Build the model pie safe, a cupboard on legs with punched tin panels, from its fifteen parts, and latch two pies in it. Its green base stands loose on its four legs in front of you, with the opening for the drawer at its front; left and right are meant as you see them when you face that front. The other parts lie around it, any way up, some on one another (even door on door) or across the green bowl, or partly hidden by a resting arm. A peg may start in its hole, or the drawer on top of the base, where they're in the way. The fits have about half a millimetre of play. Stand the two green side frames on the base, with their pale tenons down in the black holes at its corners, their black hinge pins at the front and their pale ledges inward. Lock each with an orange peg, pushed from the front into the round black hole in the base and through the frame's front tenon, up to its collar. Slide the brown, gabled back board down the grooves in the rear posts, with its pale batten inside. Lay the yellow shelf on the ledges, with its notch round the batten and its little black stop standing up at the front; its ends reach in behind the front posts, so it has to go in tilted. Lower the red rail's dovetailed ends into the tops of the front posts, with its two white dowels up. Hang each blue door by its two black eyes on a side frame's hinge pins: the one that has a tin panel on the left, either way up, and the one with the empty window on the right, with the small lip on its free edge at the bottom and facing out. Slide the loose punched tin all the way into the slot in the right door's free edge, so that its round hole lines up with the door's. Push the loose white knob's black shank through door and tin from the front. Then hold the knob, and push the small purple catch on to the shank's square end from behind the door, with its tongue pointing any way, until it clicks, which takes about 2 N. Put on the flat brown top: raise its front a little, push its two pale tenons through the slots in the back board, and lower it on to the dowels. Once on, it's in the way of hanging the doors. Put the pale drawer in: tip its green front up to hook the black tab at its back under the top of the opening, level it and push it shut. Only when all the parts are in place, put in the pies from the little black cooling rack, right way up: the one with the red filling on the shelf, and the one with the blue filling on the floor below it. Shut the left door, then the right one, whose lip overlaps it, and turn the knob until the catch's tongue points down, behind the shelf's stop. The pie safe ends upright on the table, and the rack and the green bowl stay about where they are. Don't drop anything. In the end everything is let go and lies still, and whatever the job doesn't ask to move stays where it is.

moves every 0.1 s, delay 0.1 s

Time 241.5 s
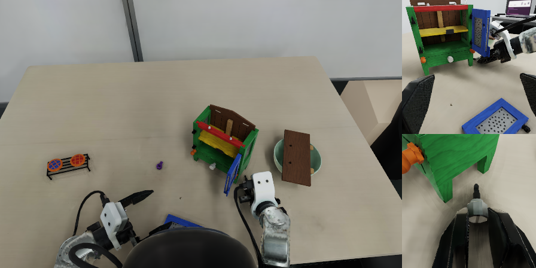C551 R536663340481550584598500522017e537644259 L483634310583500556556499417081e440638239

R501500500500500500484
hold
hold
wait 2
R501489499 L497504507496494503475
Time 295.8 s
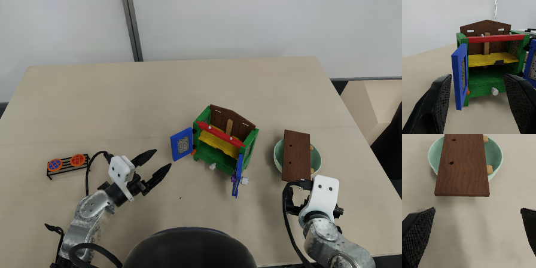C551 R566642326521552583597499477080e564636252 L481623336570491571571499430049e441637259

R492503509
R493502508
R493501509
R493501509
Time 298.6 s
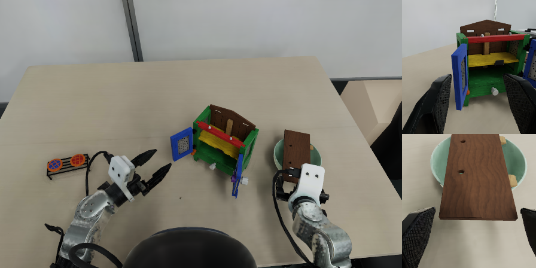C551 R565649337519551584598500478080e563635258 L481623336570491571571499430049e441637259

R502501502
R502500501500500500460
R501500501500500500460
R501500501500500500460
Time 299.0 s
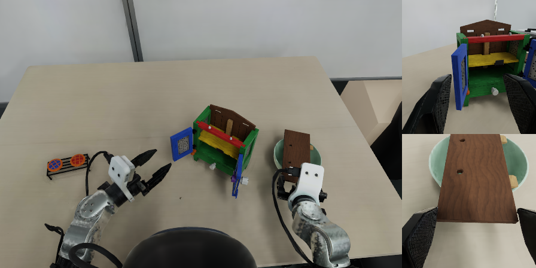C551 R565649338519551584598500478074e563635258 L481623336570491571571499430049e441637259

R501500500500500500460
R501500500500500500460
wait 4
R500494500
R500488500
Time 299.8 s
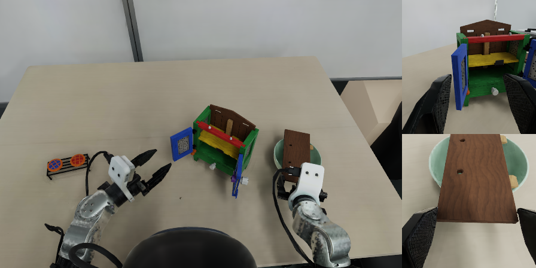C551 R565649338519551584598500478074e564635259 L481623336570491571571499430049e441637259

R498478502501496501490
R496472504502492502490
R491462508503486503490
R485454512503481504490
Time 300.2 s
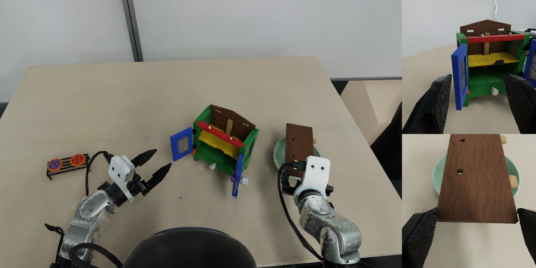C551 R566641339515550585599500483074e566631262 L481623336570491571571499430049e441637259

R481451513503478504490
R480454512502477505490
R478457512501477505490
R476459512500477504490
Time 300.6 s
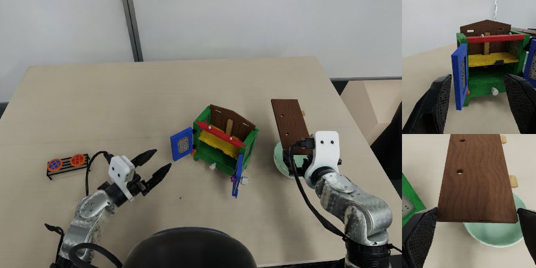C551 R560623344491545589600503509074e572620269 L481623336570491571571499430049e441637259

R474466509499477504490
R476471508498478503490
R477476507498479502490
R476479506499479501490
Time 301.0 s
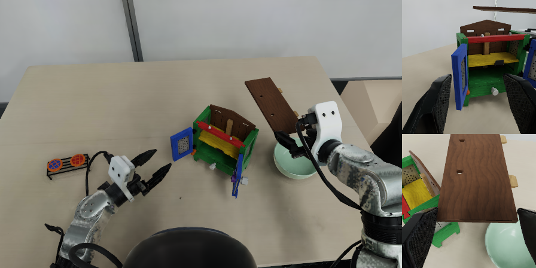C551 R550609347464544582592506538074e574607275 L481623336570491571571499430049e441637259

R475488502498479501490
R476492500497479500490
R475500496497478500490
R476507494497479500490
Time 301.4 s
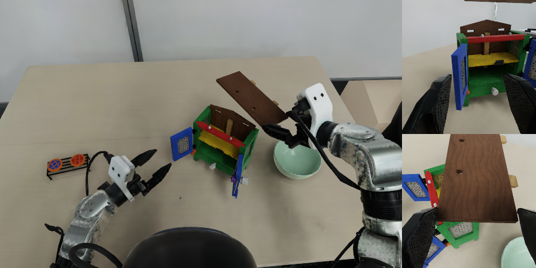C551 R540604348442546568578508561074e572599279 L481623336570491571571499430049e441637259

R477515491496480500490
R478516491497482500490
R485512493499488500490
R489510494500491501490
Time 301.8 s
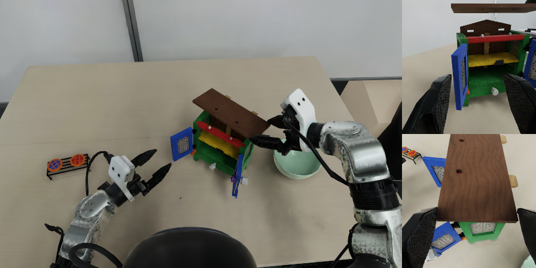C551 R533610344429549550563511577074e571599281 L481623336570491571571499430049e441637259

R492510495499493501490
R491508496499493501490
R494505498500495501490
R497504499501497501490
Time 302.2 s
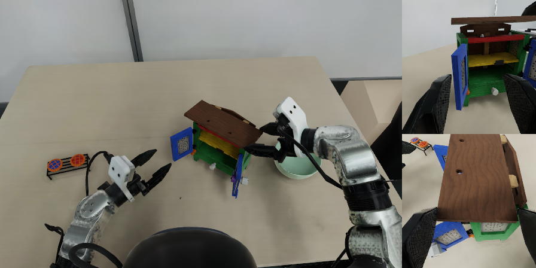C551 R530614342425551543555513582074e570600281 L481623336570491571571499430049e441637259

R498504499
R497504499501498501490
R496502500
R496501500
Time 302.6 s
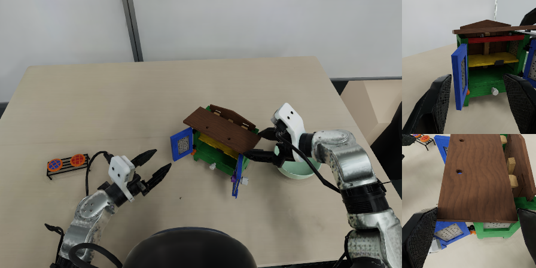C551 R530618341424551541554513583074e571602280 L481623336570491571571499430049e441637259

R497501500502498501490
R498499500
R498498500
R499498501
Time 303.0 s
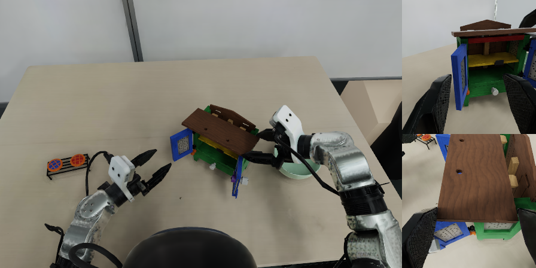C551 R530619341424551540552512584074e571603280 L481623336570491571571499430049e441637259

R499498501
R499498501
R499497500
R499497500
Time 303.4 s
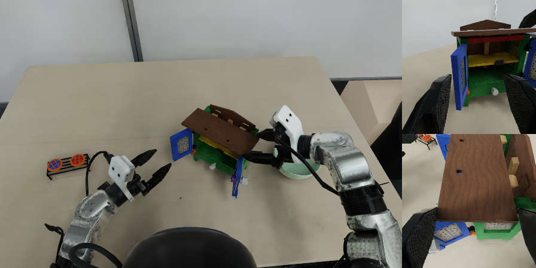C551 R530619341423550540552512585074e571603280 L481623336570491571571499430049e441637259

R499498500
R499498501
R499498501
R500498501
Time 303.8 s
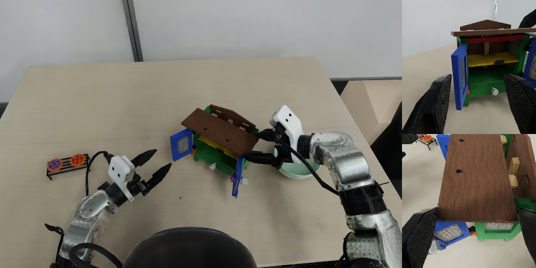C551 R529619341423550540552513585074e571603280 L481623336570491571571499430049e441637259

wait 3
R502499500500501500490
R502500501
R503500503
R504501504
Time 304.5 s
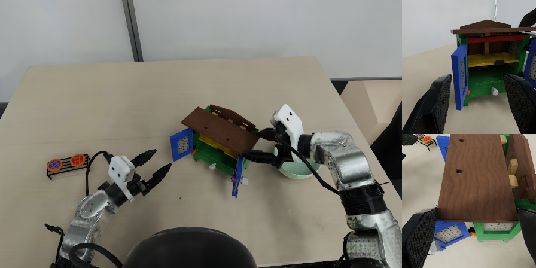C551 R530618342423550540552513584074e570603280 L481623336570491571571499430049e441637259

R503502504
R501503502
R500503501
R499502500
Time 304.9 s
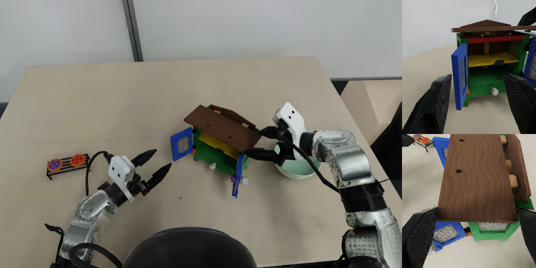C551 R531618343423549541553513584074e570603281 L481623336570491571571499430049e441637259

hold
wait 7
R501500501
hold
R501501502
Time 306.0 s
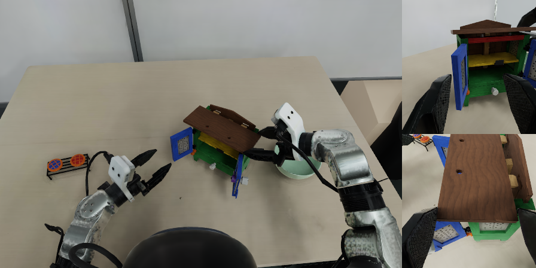C551 R531618343423550540553513584074e570603281 L481623336570491571571499430049e441637259

R501501502
R502501502
R502501501
R502501501
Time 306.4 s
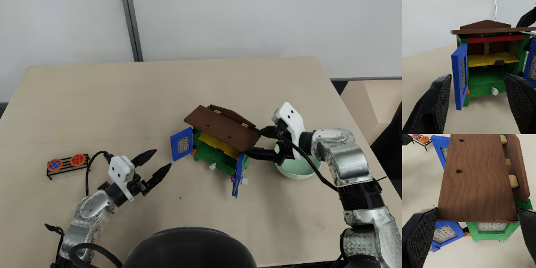C551 R531619343423550540553513584074e569602281 L481623336570491571571499430049e441637259

R502500502
R502501502500500499490
R502500502
R502501501
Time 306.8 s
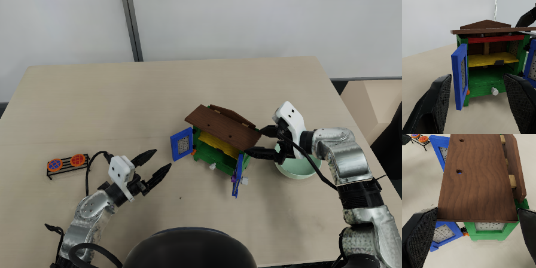C551 R531619344424550540553512584074e569602282 L481623336570491571571499430049e441637259

R502501502
R501501502
R501500502
R502500501
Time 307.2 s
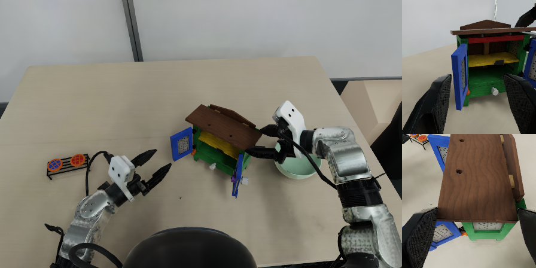C551 R532619345424550540553512584074e569602282 L481623336570491571571499430049e441637259

R502501501
R502501502
R502501502501500500490
hold
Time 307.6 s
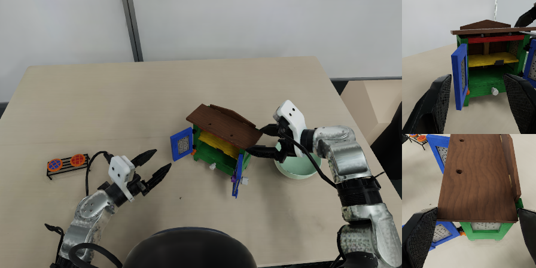C551 R532619345424550540553512584074e568602282 L481623336570491571571499430049e441637259

hold
hold
hold
hold
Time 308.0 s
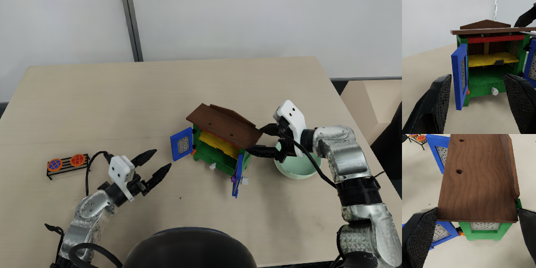C551 R532619345424550541552511585074e568602283 L481623336570491571571499430049e441637259

hold
R500501500501500499490
R500501500502500498490
R500502500503500498490
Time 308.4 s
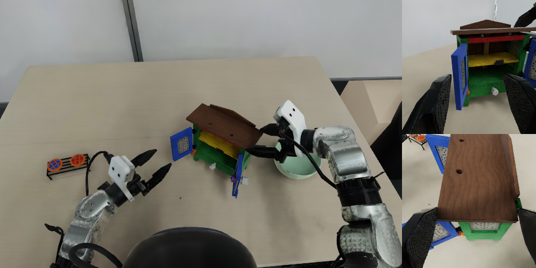C551 R532619345424550541552510585074e568602282 L481623336570491571571499430049e441637259

R500502499503500498490
R500501499503500498490
R500502499503500497490
R500502499503500497490
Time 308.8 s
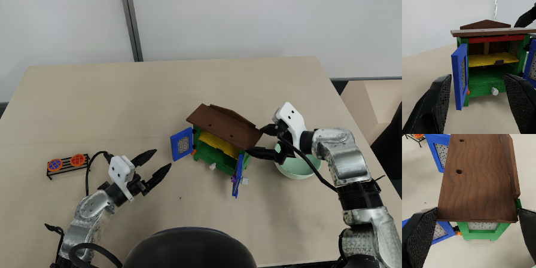C551 R532620345425550543552506585074e569603281 L481623336570491571571499430049e441637259

R500502499503500498490
R500502500502500498490
R500502500502500498490
R500502500
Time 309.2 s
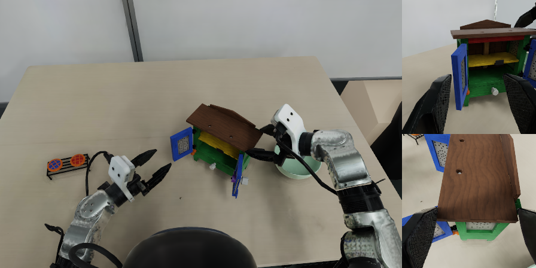C551 R532620345426550545553501585074e570604281 L481623336570491571571499430049e441637259

hold
hold
hold
R501501499500501499514
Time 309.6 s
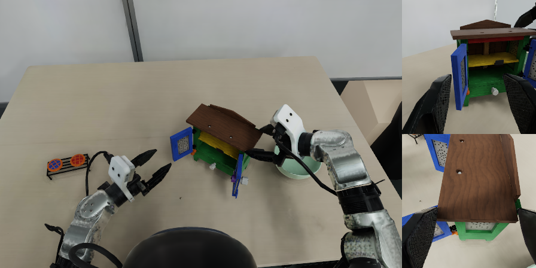C551 R532620345426550545552500585074e570604280 L481623336570491571571499430049e441637259

R501501499500501499509
R500501499500500500508
hold
hold
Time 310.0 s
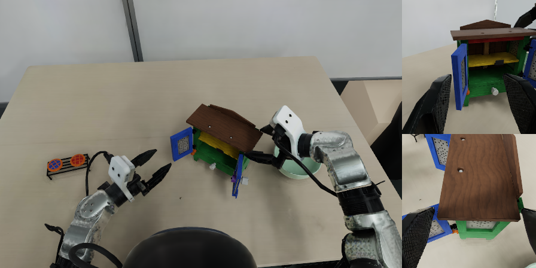C551 R532620345427551545552500585081e570604280 L481623336570491571571499430049e441637259

hold
hold
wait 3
L513508499500503501467
L525517498499506502467
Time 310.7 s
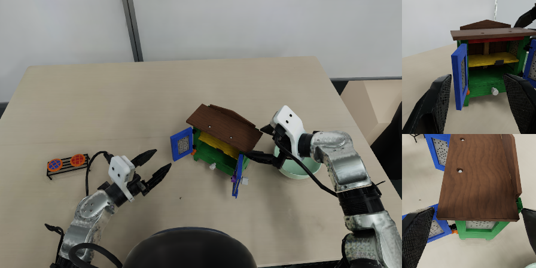C551 R532620345427551545553500585081e570604280 L482624336570491571571499430043e442638259

L532522498499508503480
L534523498499508503480
L535523498499507503483
L536524497499506503494
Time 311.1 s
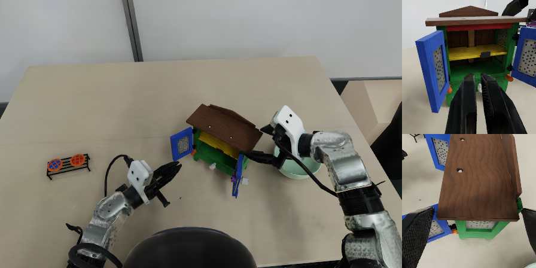C551 R532620345427551545553500585081e570604280 L492631335575494565566498424003e446639261

L537524497500506503500
L537524497500506503500
L536524498500506503500
L537523498500506503500
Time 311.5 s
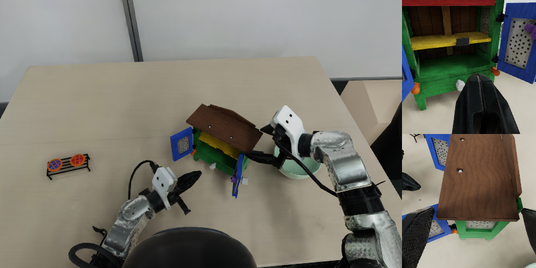C551 R532620345427551545553500585081e570604280 L505639335580496560560498420000e453641263

L536521498500506503500
L532519498500506503500
L525516498500505502500
L522512498500504502500
